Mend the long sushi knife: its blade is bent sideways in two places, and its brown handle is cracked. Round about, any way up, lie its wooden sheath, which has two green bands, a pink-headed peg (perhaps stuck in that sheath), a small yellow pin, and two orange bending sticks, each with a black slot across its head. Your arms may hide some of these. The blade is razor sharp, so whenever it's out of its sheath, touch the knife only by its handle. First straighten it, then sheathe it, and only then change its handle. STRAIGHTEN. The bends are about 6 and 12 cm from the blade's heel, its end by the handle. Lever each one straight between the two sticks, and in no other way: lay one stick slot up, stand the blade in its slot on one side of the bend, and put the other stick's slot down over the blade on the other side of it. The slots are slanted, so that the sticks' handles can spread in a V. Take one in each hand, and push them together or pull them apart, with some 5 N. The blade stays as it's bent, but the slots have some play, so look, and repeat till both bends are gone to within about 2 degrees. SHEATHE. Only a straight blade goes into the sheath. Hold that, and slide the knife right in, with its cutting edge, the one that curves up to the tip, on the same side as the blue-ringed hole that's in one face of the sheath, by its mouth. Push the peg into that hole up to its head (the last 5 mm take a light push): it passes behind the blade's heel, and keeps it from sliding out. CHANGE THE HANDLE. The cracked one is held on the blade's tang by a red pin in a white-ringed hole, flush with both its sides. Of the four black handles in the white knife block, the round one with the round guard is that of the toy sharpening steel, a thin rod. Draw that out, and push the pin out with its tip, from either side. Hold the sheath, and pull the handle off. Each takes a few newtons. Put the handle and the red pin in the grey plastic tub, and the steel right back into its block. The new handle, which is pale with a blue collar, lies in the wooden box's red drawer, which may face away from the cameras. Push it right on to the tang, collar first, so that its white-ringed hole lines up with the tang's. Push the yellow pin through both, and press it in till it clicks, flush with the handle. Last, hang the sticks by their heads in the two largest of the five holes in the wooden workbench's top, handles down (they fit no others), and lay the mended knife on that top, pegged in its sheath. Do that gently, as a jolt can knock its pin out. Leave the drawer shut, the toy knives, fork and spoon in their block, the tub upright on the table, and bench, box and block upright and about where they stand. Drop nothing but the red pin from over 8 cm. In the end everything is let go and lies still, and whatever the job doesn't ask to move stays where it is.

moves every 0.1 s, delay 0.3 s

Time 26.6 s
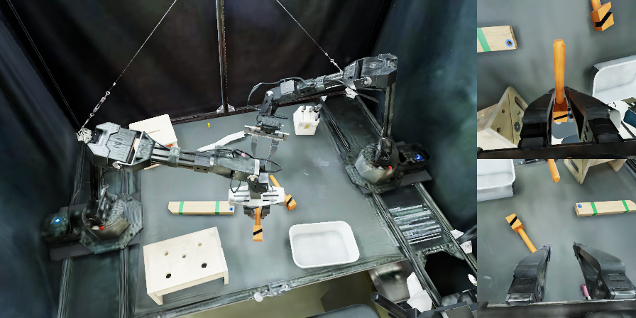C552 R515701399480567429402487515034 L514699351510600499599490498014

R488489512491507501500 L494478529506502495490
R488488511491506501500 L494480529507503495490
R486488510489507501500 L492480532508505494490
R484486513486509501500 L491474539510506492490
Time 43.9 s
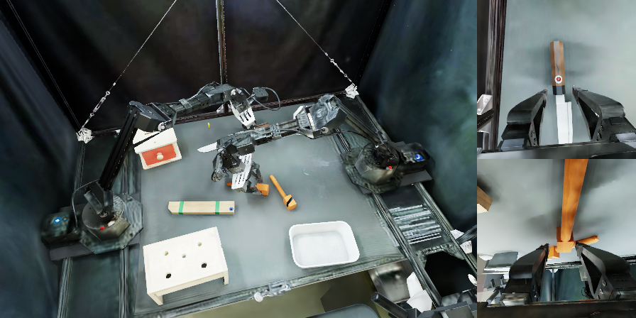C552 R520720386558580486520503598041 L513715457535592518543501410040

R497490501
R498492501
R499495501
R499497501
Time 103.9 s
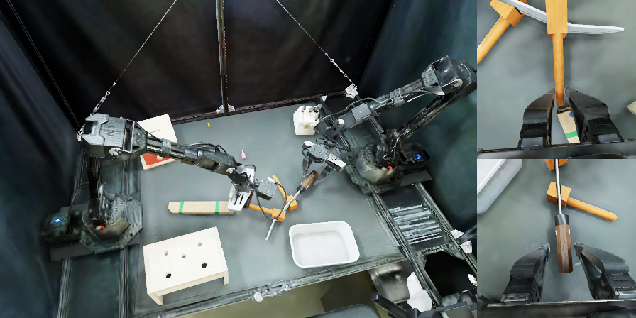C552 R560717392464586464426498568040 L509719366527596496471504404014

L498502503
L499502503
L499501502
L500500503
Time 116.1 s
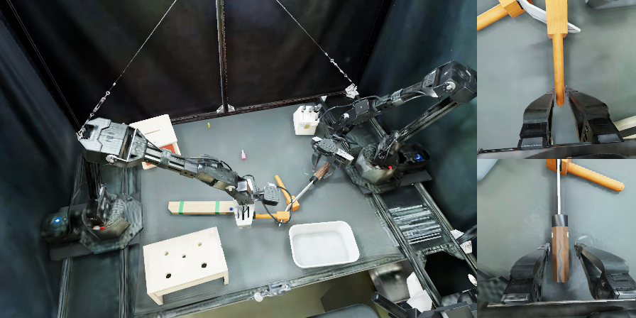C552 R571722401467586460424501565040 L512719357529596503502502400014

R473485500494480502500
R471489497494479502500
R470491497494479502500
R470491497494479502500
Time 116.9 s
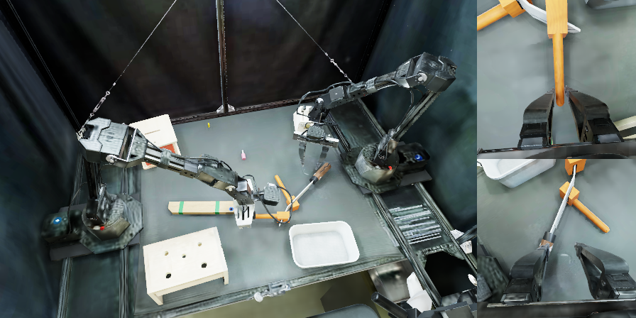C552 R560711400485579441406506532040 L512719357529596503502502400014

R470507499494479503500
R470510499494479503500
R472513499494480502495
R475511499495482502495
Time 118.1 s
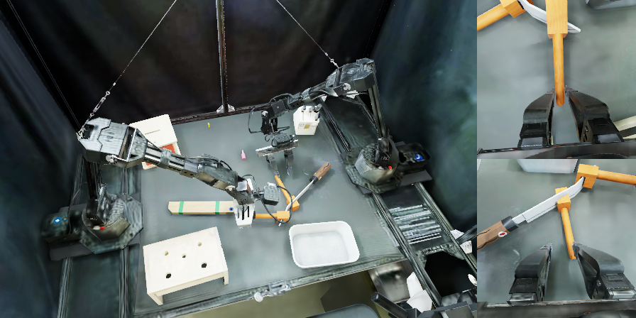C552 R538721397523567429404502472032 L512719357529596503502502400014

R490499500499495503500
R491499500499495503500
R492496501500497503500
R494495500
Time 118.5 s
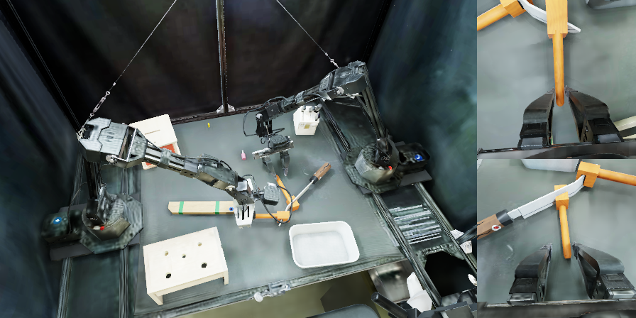C552 R536723397527565429406501465032 L512719357529596503502502400014

R495494500
R495494500
R495494501
R495494501
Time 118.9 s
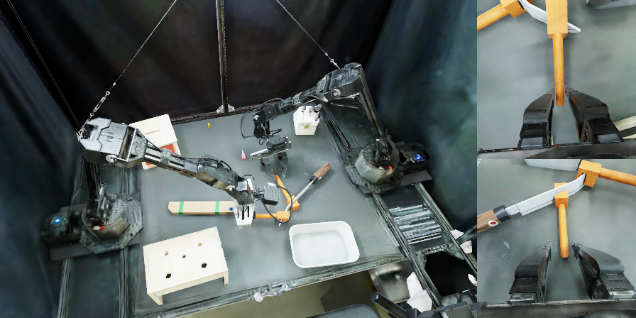C552 R535724397529565430408500462032 L512719357529596503502502400014

R496494500
R497495500
R498496500
R499497500
R499498500
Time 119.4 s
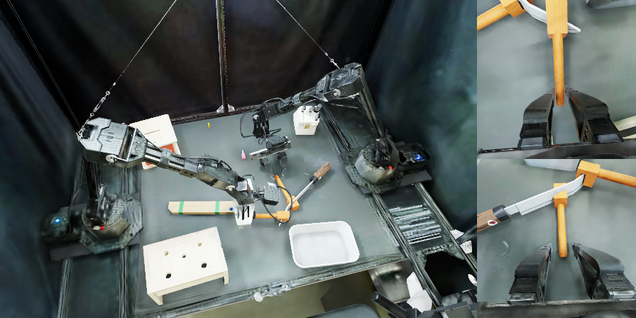C552 R534723397529565430408499462032 L512719357529596503502502400014

hold
hold
hold
hold
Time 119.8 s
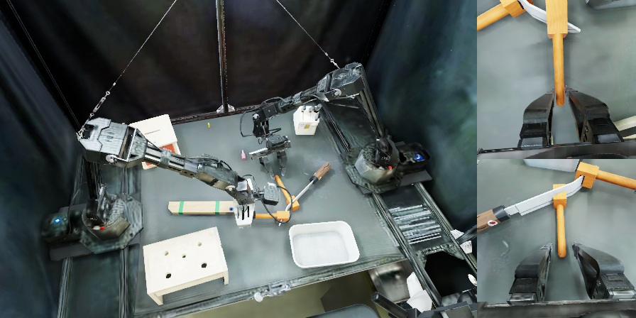C552 R534723397528566430408499461032 L512719357529596503502502400014

hold
R501504498
R501508497
R502510495
R503509496
R505510495
R506511496498500497500
R507513495498500497500
R507514495498500497500
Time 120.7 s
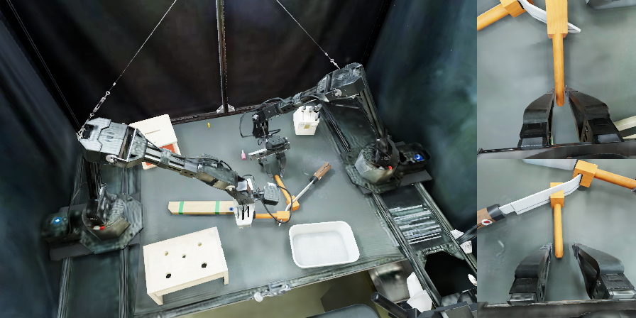C552 R532723396527567430408497462032 L512719357529596503502502400014

R506512495
R506509496
R506507497
R506507498
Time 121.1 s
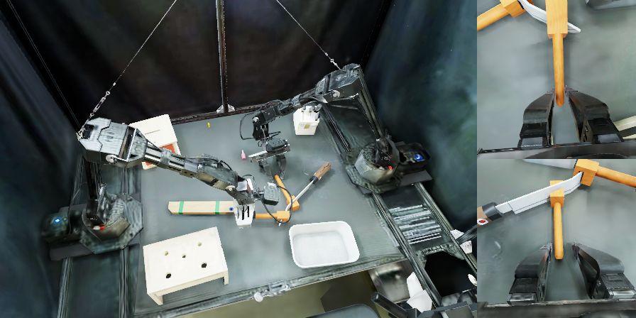C552 R533725395527566430408496462032 L512719357529596503502502400014

R506507498
R506506498500500498468
R505505498500500498468
R502503500500500499482
R502502500500500500489
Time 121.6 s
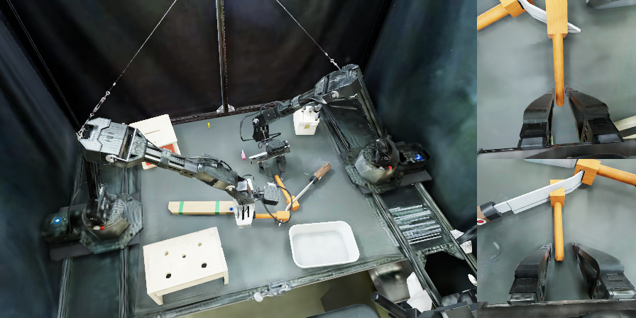C552 R533727394527565429408497462025 L512719357529596503502502400014

R502502500500500500489
R501502500500500500489
R502502500
R502502500
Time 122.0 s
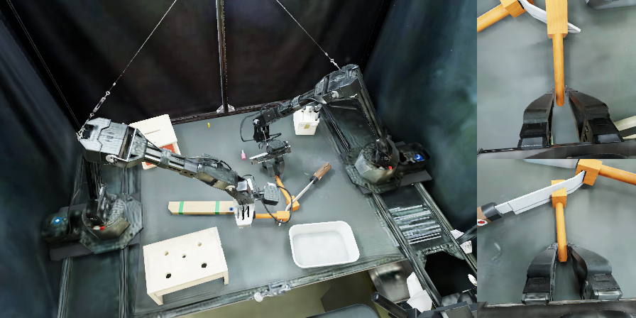C552 R534727394528565429408498462012 L512719357529596503502502400014

R502502499
R502502500
R502502500
R502503500
R502502500
R502502500
R502502500 L499500505501505500490
R502502500 L498500510500509500490
R502502500 L498500515500512500490
R502503500 L498499516500512500490
R502502500 L499499516500513499490
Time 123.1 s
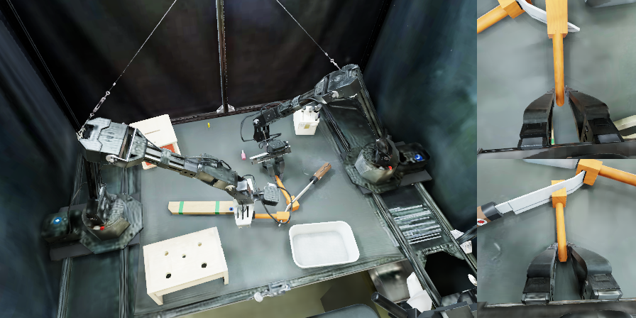C552 R534727394527565429408497462012 L511719357529596502498503400014

R502502500 L499499517500513499490
R501502500 L500499516500512500490
R502503499 L501499514500510500490
R502502500 L502499512500508500490
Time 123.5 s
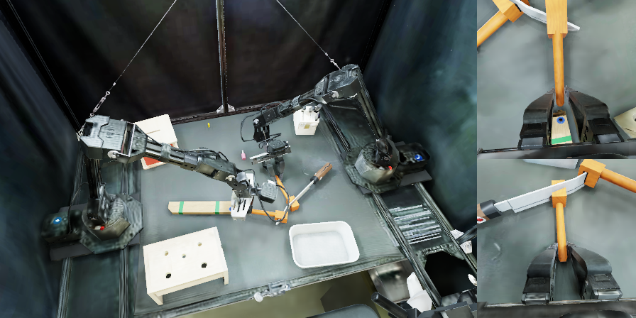C552 R534727394527565429408497462012 L510719362528596497482503402014

R502502500 L504499508500505499490
R501502500 L505499508500504499490
R502502499 L505500510500505499490
R502502499 L506500511500507500490
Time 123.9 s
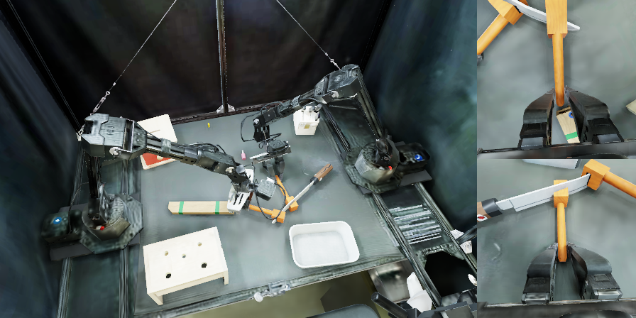C552 R534727394527565429408497462012 L509719365527596494469503405014

R502502500 L506500511500506500490
R502502500 L506500507500503499490
R501502500 L505501505
R502502499 L505500504
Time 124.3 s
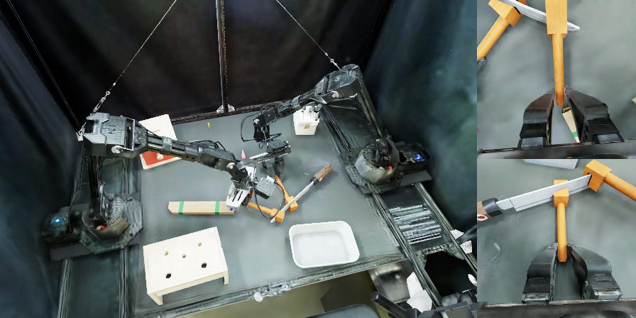C552 R534727394527565429408497462012 L509719367527596492462503407014

R502502500 L505500505
R502502500 L505500504
R502503500 L505500504
R502502500 L505500504
R502502500 L504500503
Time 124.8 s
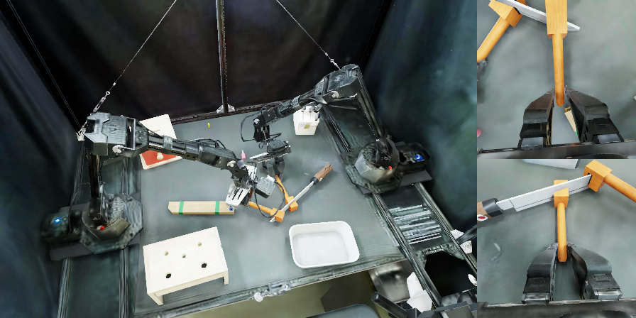C552 R534727394527565429408497462012 L509719368526596491461502408014

R501502500 L503500503
R501502500 L503500504
R501502500 L504499503
R500502500 L502500503
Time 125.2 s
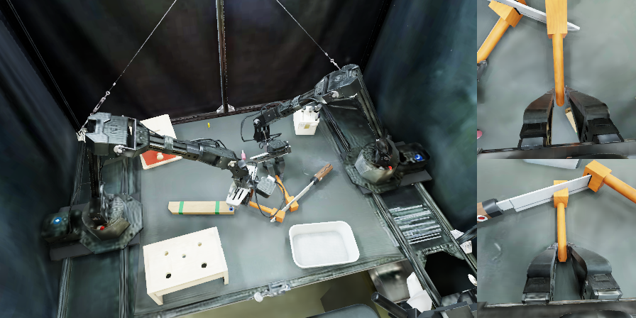C552 R534727394528565429408497462012 L510719368527596491460502408014

R500502500 L503499503
L502500500500497500490
R500502500 L502500497500495500490
R500502500501500499517 L501500495500493500490
R500502500501500499517 L501499493500493499490
R501503499501500499513 L498500492500496500490
R502502500 L497500493
R501502501 L496500492
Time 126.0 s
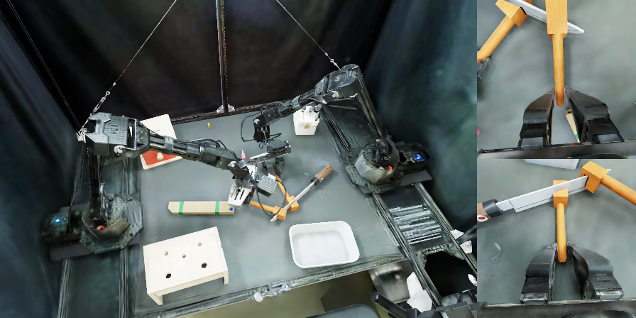C552 R534727394527564429408497462020 L511719369528596493467503406014

R501502501 L495501493
R501502501 L496500492
R501502501 L496500493
R502488506502503499500 L496500493
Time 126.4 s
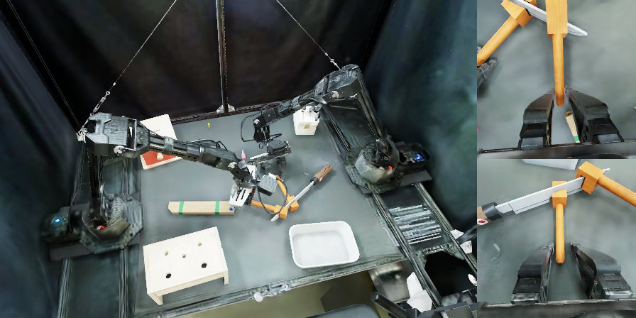C552 R534727394527564429408497462027 L511719369529595494469503405014

R504474511503506499500 L497500495
R503471512502506500500 L498500497
R509473509503513500505 L498501498
R518477504505519499505
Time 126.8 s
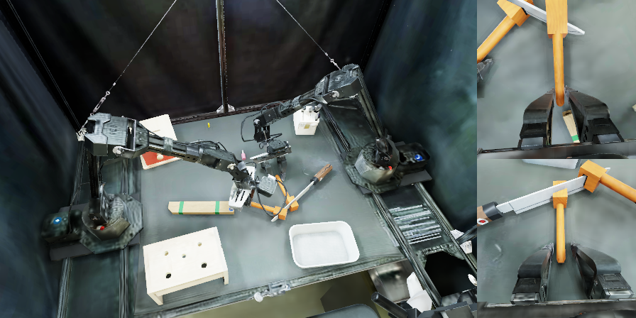C552 R535726394527565429407499463027 L511719368529596494469503405014

R523476502506523499505
R523477501506523499500
R523480500506524499500
R523483501506524499500
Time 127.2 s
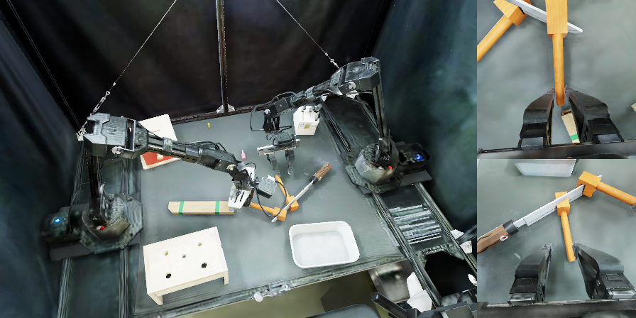C552 R539718396518568429403502477032 L510719367528596494469503405014

R524487501506524499500
R524491502505524499500
R524496502505524499505
R524499502505524498505
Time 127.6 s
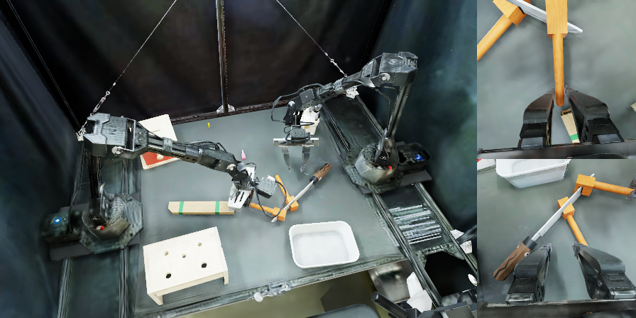C552 R548711396500574432400504505034 L510719367528596494469503405014

R524504502505524498500
R524506503506524498500
R521508504505523498500
R518509503504519499500
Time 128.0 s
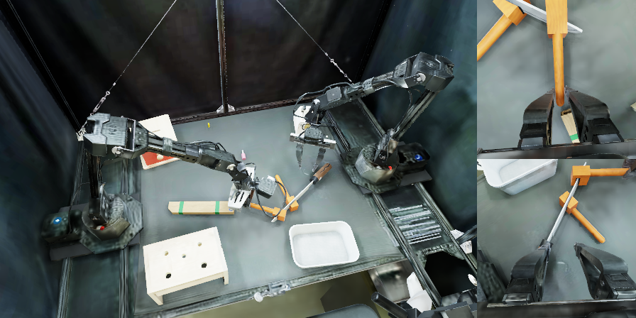C552 R557710397483578440406504533038 L510719367528596494469503405014

R515508503503516499500
R509505503502511499500
R508505502501509498500
R507505502501509498500
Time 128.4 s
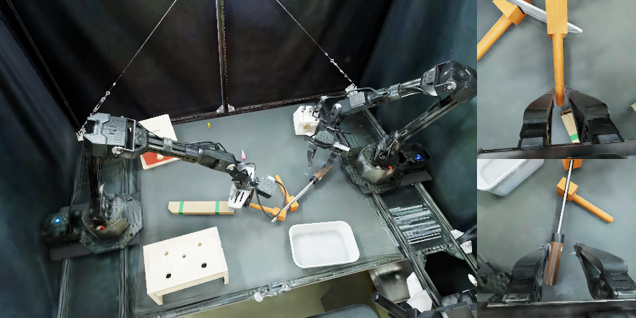C552 R565712397471582452416502554038 L510719367528596494469503405014

R507505502501508498500
R507505502501507498500
R507504502501507498500
R506504502501507499500
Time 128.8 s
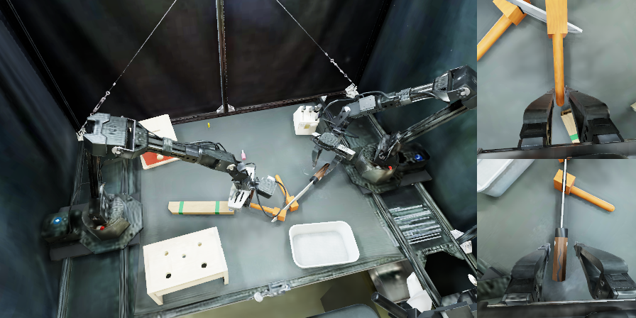C552 R569713398466584457423501563038 L510719367528596494469503405014

R506504501501507499500
R504504500500504498500
R501502500
hold
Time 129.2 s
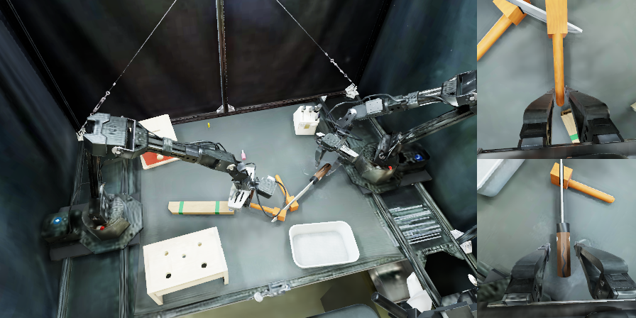C552 R571714399463585462428500569038 L510719367528596494469503405014

hold
hold
hold
hold
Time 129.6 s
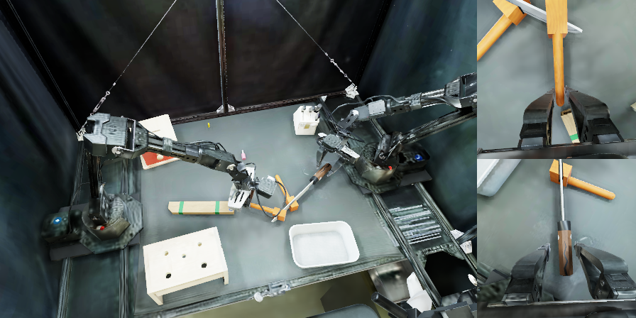C552 R572715399463585463429500570038 L510719367528596494469503405014

hold
hold
hold
R498499501
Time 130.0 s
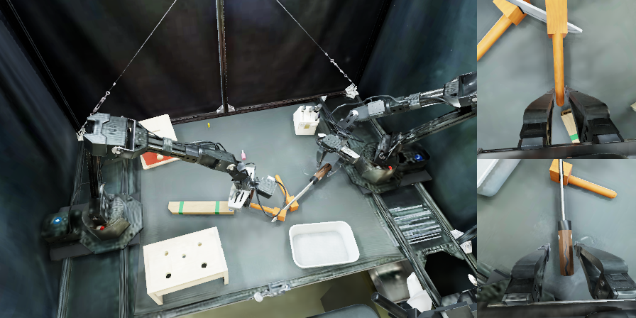C552 R572715398464585462429501571038 L510719367528596494469503405014

hold
R498500502501499503508 L501499500
R497501504501498505508 L500499501501500501490
R498502504501499504500
R501502502 L502498501
R501510498 L503498500
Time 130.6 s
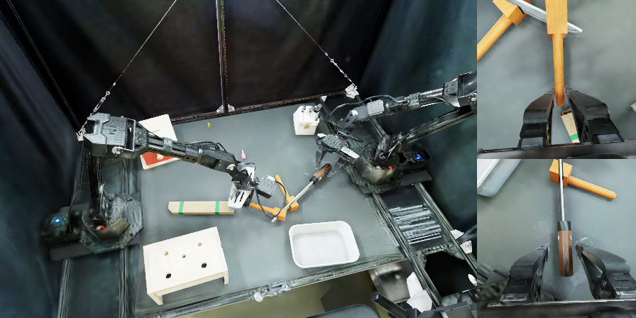C552 R571715399463585462428500570043 L510719367528596494469503405014

R500517495 L504498500
R500522494 L503498501
R501524493 L503498501
R502516495 L502498501
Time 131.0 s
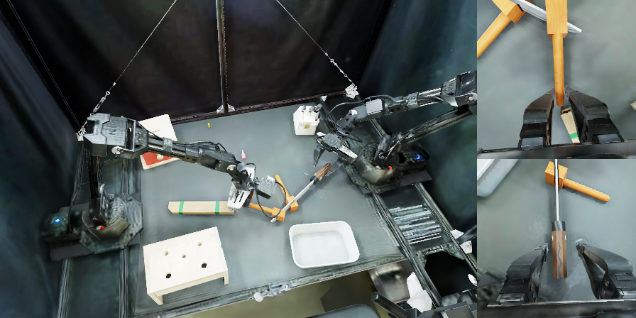C552 R570716400460584463429497570046 L509719367527596494469503405014

R504509496 L501499500
R505504497
R505503497
R506503497
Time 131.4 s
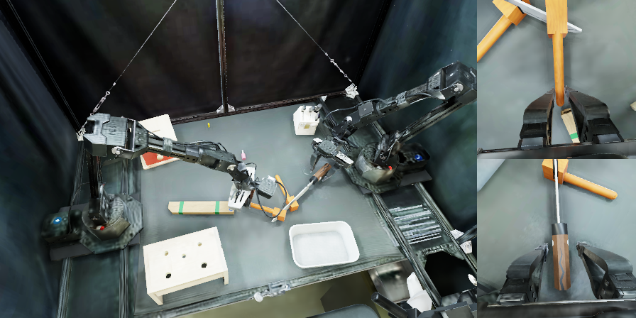C552 R568722399460584463429497571046 L510719367527596494468503405014

R506503497
R504502499500499499463
R502501499500499500463
R501501500500499500476
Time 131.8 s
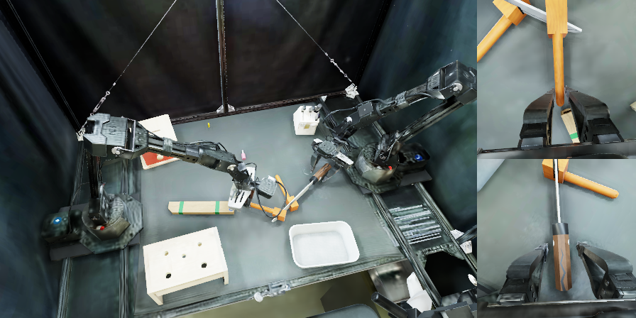C552 R569722398460584463429498571046 L510718367527596494469503405014

R501500499500499500486
R500500500500500500486
R500500500500500500486
hold
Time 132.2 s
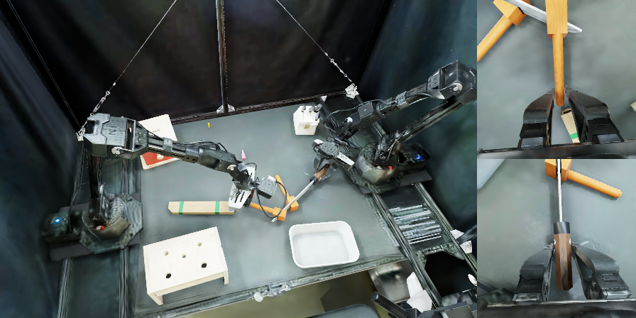C552 R569723398461584463428497570024 L510718367527596494469503405014

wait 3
L501500500498500499490
L500499501497500497490
L500495501496500496490
L498491502497500497490
L498488502497500497490
L497488501497500498490
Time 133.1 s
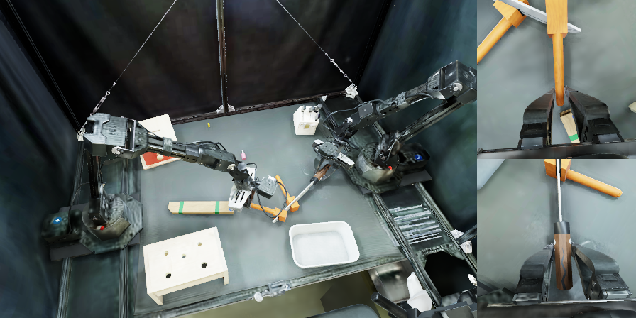C552 R570723398461584463428498570024 L511718366529596493468502405014

R499491500 L496482501
R499482501 L496476501
R499477501 L498470501
R497474502 L501467502
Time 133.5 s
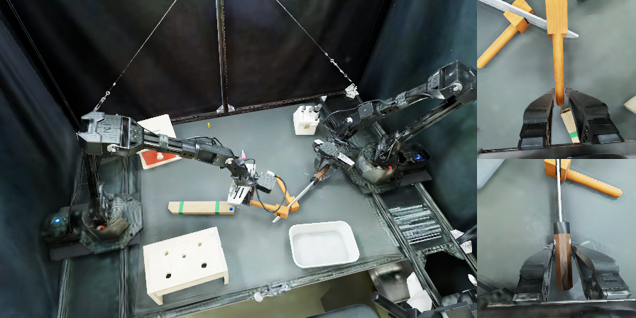C552 R570723398461584463428498570024 L511714366532594489468500405014

R495481502 L501477503
R495489503 L501488502
R494494503 L500496503
R494495503 L501497503
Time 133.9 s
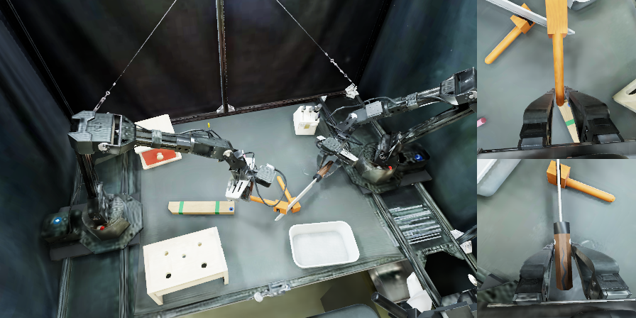C552 R571716397462584462428499569024 L510705366532594488468499405014

R494496503 L501497503
R494496503 L501497502
R496497502 L500498501
R497498502
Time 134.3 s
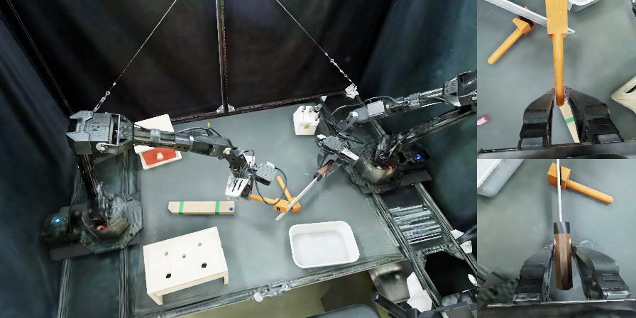C552 R571715397462585462428499569024 L510704366532594488468499405014

hold
R498499501
hold
hold
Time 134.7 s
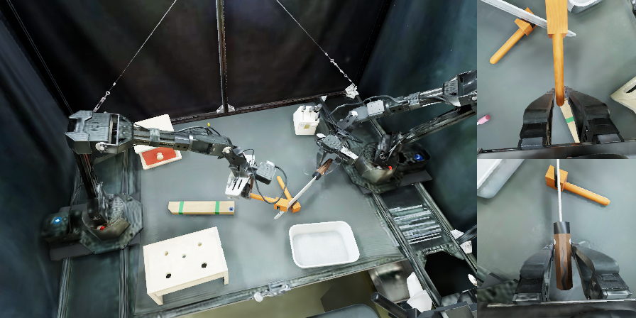C552 R570715398461584463428498569024 L510703367532594488468499405014

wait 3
L498500495500508499490
L497500490499516499490
L495499487499521499490
L493501486498522500490
L494501486498522499490
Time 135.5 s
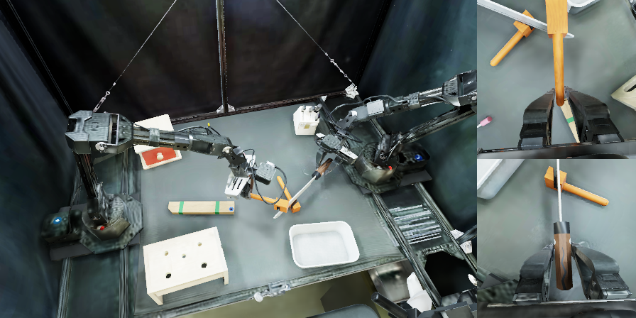C552 R570714398461584463428498569024 L510703366533594487463500407014

L494501486498522500490
L496506485498522500490
L496512485498522500490
L496524484498522501490
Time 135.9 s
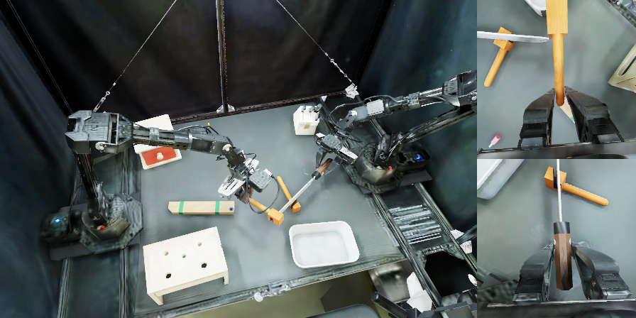C552 R569714398461584463428498569024 L507702361529593477438500421014

L497529483498522501490
L497537481498523501490
L497541480498523501490
L497540481498518502490
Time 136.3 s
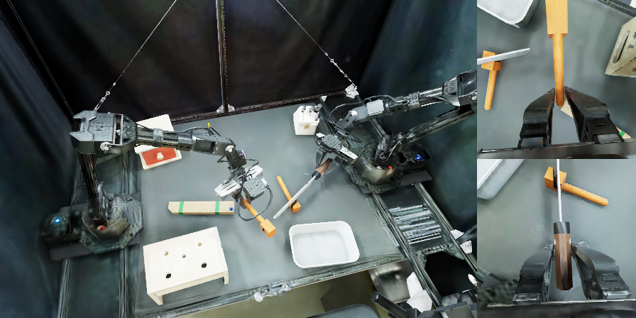C552 R569714398461584463428498569024 L506705357524592470419501441014

L497537484498513502490
L497532489498507502490
L497529491499503502490
L495520491499502502490
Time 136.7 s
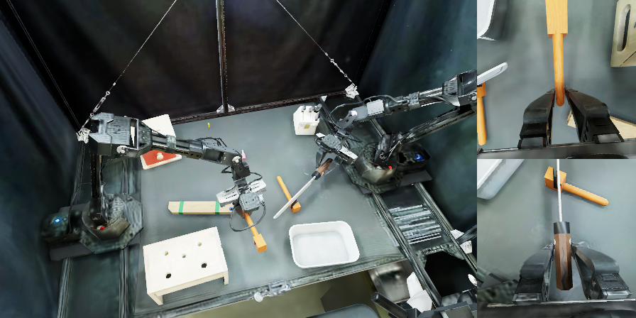C552 R569714398461584463428498569024 L505716353517592464408502462014

L493515491499502503490
L492511491498502503515
L492511492498502503515
L492509491499502503512
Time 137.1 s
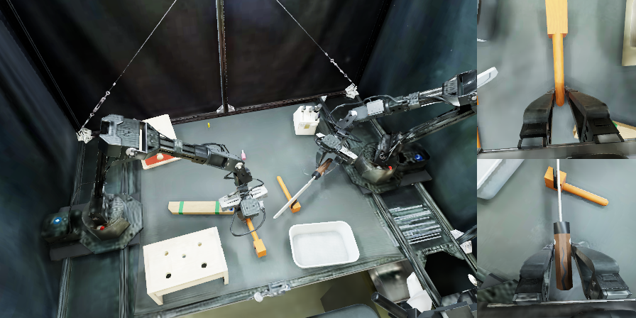C552 R569714398461584463428498569024 L507722353517592464407503464014

L492510493499502504500
L493507493499502503500
L495505496
L497502498
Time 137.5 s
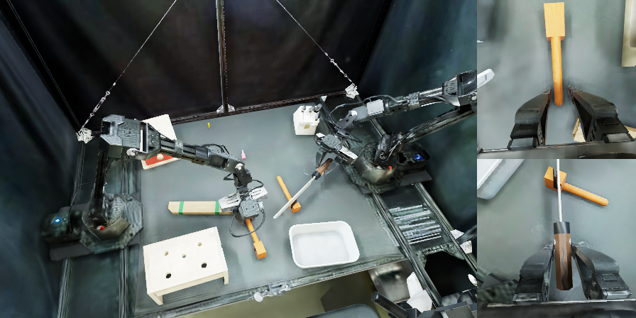C552 R569714398461584463428498569024 L506723352516592463406502465027

L498501499
L500500499
hold
hold
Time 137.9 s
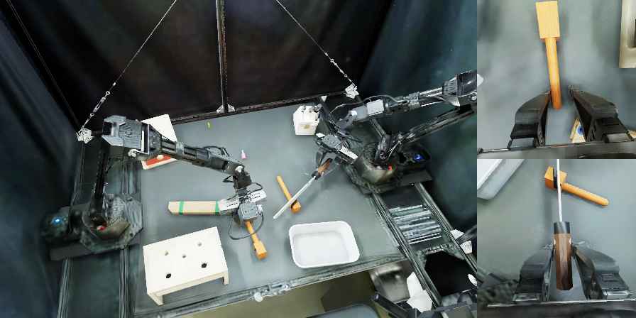C552 R569714398461584463428498569024 L505725351514592462406500466027

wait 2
L497482504501498500500
L493463508502496500500
L483453509506490499500
L474454509509485499500
L471462507511482498500
L471467505511482497500
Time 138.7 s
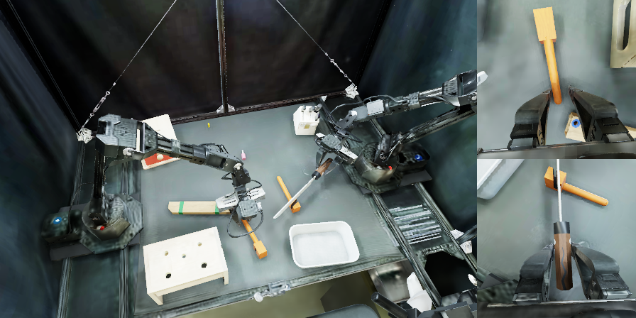C552 R569714398461584463428498569024 L503721351513592463406498465027

L472471506511482496500
L474473507511481496500
L475476508510481494500
L476478507510482493500
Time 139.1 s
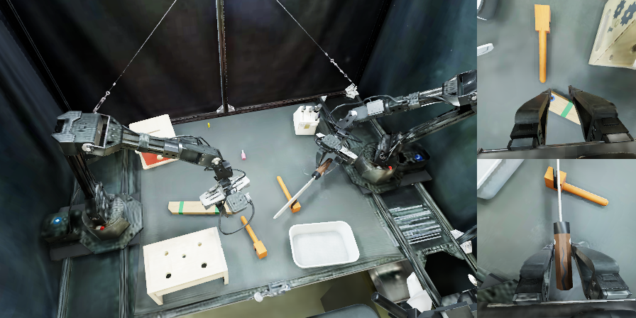C552 R569714398461584463428498569024 L493707353520596478418504443027

L478480508509482492500
L480482508508482491500
L482487508507482489508
L484489509506483487508
